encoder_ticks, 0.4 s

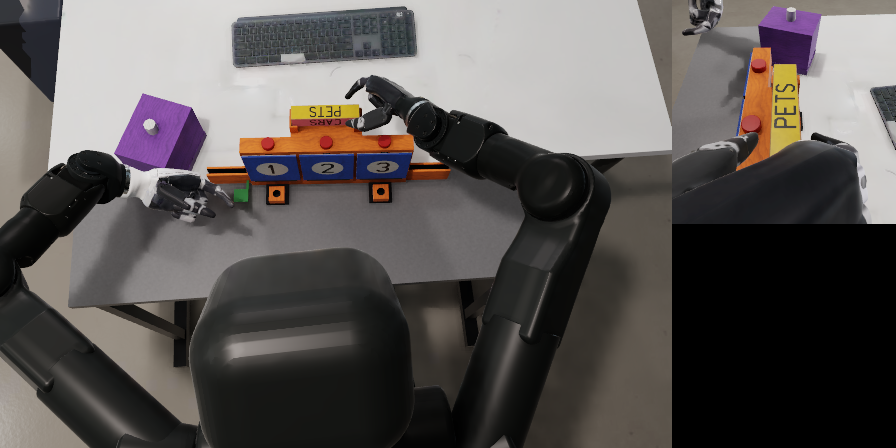R joints -100 -43 120 12 89 5 -14, 564 -52 225, 0 81 -58, 100 0 0, 46, tips -22 84 169, -23 146 176, -27 102 120, -46 104 116, -64 103 111. L joints -78 59 -91 14 -82 22 -47, 383 173 217, -54 -84 2, 55 -37 -75, 50, tips -6 83 166, -6 150 177, 7 100 122, 26 105 118, 44 108 116. Camera 55 -34 1146, 31 1 -95, -2 -100 -2
905,1559,3414,2180,3056,2100,1883,46,-22,84,169,-23,146,176,-27,102,120,-46,104,116,-64,103,111,1157,2722,1008,2209,1111,2296,1509,50,-6,83,166,-6,150,177,7,100,122,26,105,118,44,108,116

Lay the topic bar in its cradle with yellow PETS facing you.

928,1572,3415,2185,3051,2086,1870,53,-22,85,169,-23,146,176,-27,102,120,-46,104,116,-64,103,111,1157,2722,1008,2209,1111,2296,1509,56,-6,84,166,-6,149,177,7,100,122,26,105,118,44,108,116
